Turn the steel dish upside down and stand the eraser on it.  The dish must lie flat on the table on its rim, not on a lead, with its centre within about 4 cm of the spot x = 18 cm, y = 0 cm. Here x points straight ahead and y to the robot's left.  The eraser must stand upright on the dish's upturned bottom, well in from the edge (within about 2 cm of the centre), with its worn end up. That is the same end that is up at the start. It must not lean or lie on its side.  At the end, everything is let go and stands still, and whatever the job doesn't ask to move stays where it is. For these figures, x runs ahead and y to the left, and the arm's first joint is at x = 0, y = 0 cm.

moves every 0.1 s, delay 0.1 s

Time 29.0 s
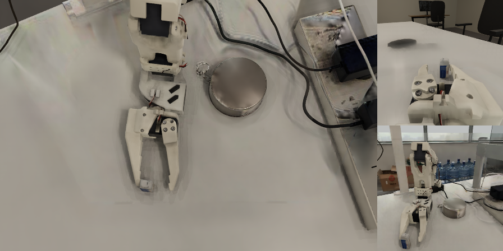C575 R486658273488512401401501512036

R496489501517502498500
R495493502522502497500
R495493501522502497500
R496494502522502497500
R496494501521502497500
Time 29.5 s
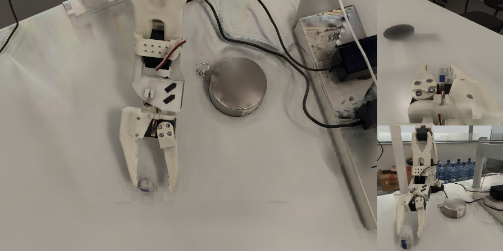C575 R486654273489545411401501513037

R495494500521502497500
R495492498521502497500
R495492499521501497500
R495492499521501497500
R495494499523501497500
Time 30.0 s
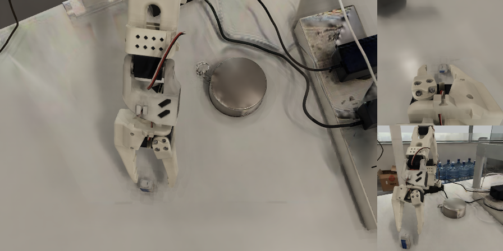C575 R486653274492578438401500513037

R496498500523501497500
R496498500522502497500
R495498500518502497500
R495498500513502498500
R496499501509502499500
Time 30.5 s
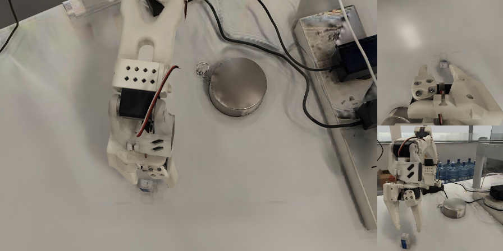C575 R486652274497596473401500512037

R495499501507502499500
R495499501504502499500
R495499501
R495500502
R495500502
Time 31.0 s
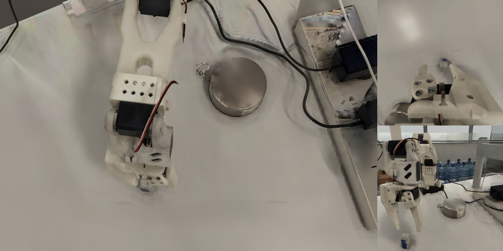C575 R486651273498598480401500512037

R495500502
R495500502
R496499501
R496500501
R497500501
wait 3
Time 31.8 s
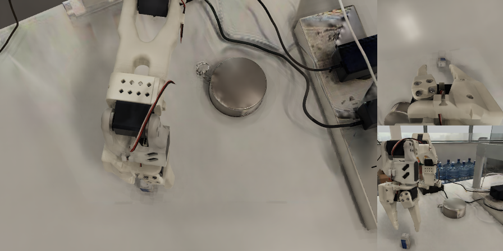C575 R485651274498598481401500513037

R500509500502496501500
R499517500504492501500
R500521500503495500500
R502517499500498500500
R505513500501498500488
R507508501501498500488
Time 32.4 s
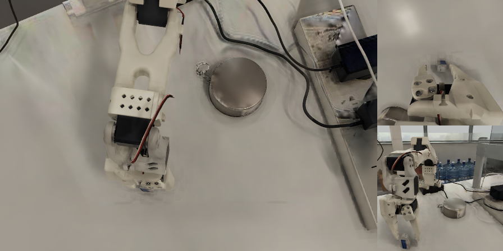C575 R485659274498599484400499506035

R506505500500498500466
R505502500500498500473
R504501500500498500485
R504501500500498500485
R504500499500499500485
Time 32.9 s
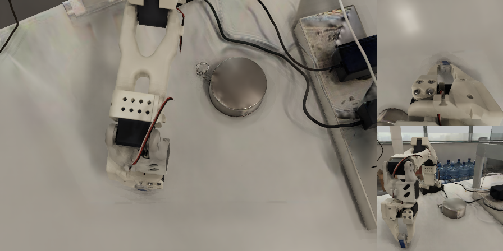C575 R485661274498599485400499506016

R504500499
R504500500
R503500500
R503500499
R503500499
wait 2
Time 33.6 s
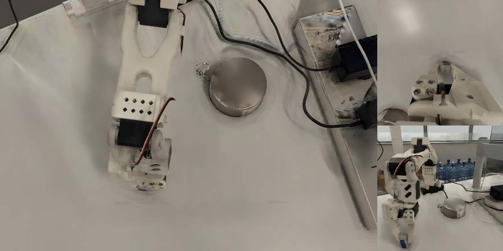C575 R486661274498599485400499505015

hold
R508488505500497500490
R517475509500493500490
R531473520500487500490
R540479530501484500490
R543485539501480501490
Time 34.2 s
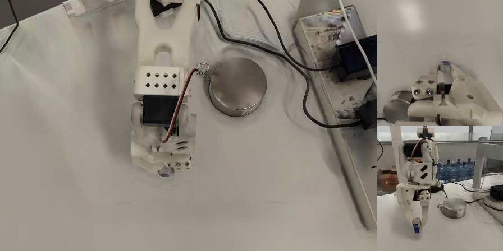C575 R495652280500599484400499492015

R541488543500479501490
R535493548500478501490
R529497550500478501490
R519504543501483501490
R511508532500487500490
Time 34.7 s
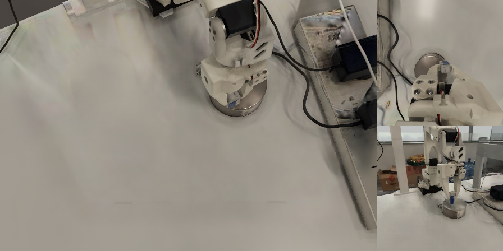C575 R514647303505599485411497454015

R504511518500493500490
R501512507
R500510502
R500508501
R499505501
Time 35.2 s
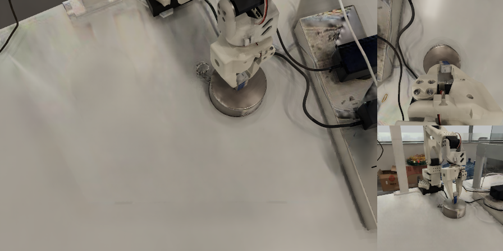C575 R517652309507599484416497446015

R499503502
R499502502
R499501501
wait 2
R499502501
R499504501
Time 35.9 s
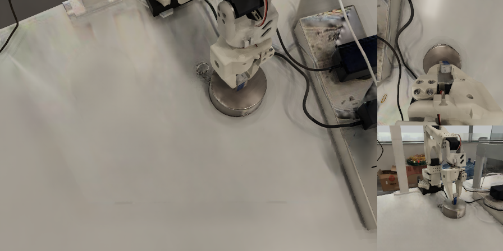C575 R516652309507599485416497446015

R499503501501500500514
R498503502502500501508
R498503503502500501506
hold
hold
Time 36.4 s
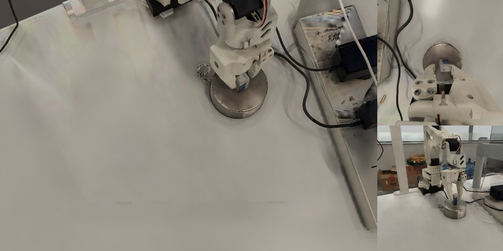C575 R516653309506599485416497446023

hold
R497499498500502500514
R495498497500504500514
R496485497500503500510
R497472497
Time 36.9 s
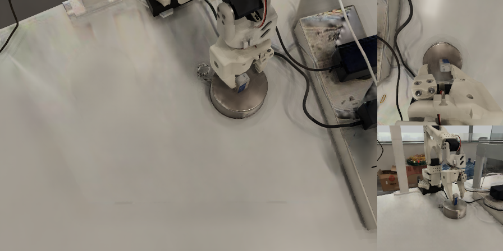C575 R516653310505599487416497446036

R499464494497502498500
R498465495497503499500
R498478495497503498500
R497491495498503499500
R497497497
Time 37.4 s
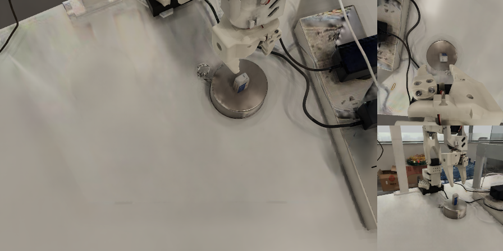C575 R516641310506599487416497446037

R497497497
R497498497
R497498497
R498498498
R499499499
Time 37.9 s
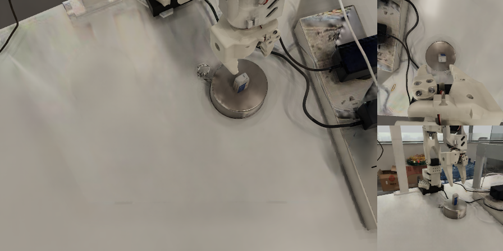C575 R516640309506599486415497447037

hold
hold
hold
hold
hold
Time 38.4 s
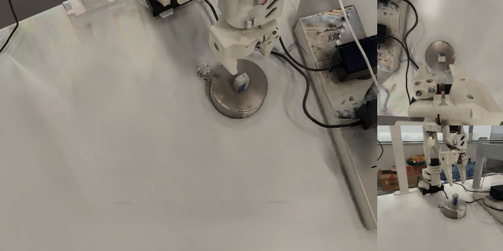C575 R516640309506599486415497448037

hold
hold
hold
hold
hold
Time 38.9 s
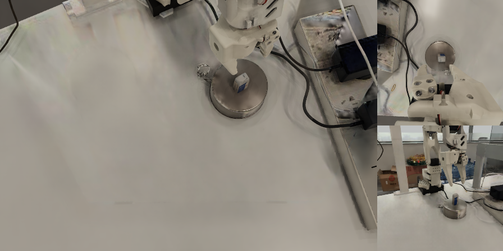C575 R516640309506599486415497448037

hold
hold
hold
hold
hold
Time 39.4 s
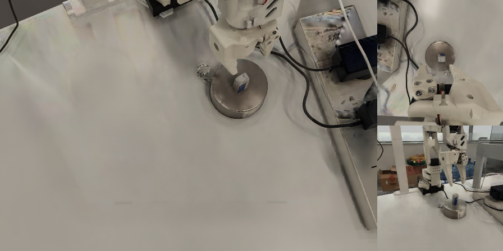C575 R516640309506599486415497448037

done
